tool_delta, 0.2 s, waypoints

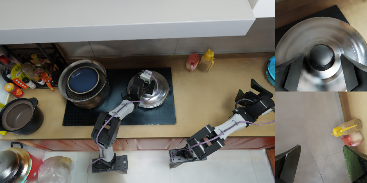R 534 862 456, 45 31 84, -31 94 -18, 86. L 14 1006 573, 42 38 83, 89 0 -45, 74. Camera 1152, -4 89 46, 100 5 0

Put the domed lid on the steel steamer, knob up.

R500500500500500500501 L508499501501503499501
